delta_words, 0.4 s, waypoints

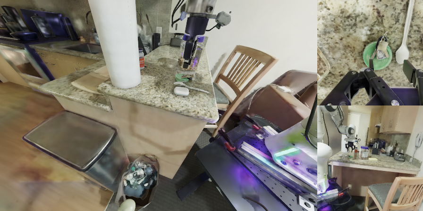R 140 157 469, -1 100 -3, -41 -3 -91, 54. Camera 239, 4 67 75, 100 -6 0

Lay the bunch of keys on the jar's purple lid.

R left 4 down 3 away 7 tipaway 1 ccw 2 close 1
